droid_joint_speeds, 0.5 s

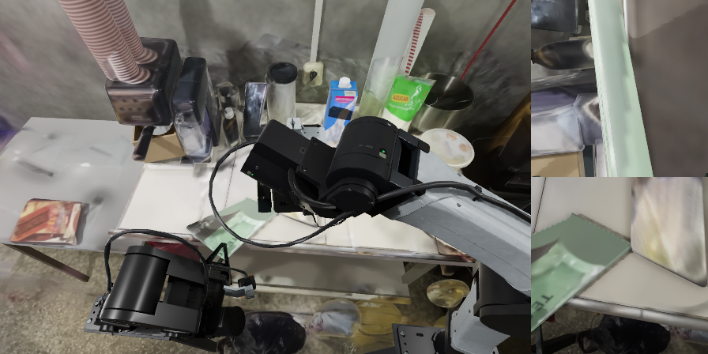R joints 73 107 128 -88 29 58, 194 -13 459, 56 18 -81, 18 -98 -9, 98. L joints -89 123 14 54 -83 38, 169 163 160, 99 -6 -10, -10 5 -99, 60. Camera -77 -1 868, 58 9 -81, 9 -99 -4

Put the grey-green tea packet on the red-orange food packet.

[0.00, 0.00, 0.00, 0.00, 0.00, 0.00, 0.00, 0.00, 0.03, -0.01, 0.11, 0.00, 0.07, 0.41]
